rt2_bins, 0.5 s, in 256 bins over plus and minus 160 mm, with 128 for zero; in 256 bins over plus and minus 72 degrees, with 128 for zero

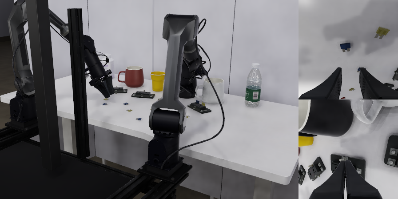R 434 -107 60, 46 45 -77, -26 -75 -60, 0. L 261 129 51, 16 -40 -90, 98 20 9, 27. Camera -826 -796 500, 79 53 -32, 56 -83 0

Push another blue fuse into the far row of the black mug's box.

0 128 128 127 128 128 128 255 124 136 118 126 130 132 184
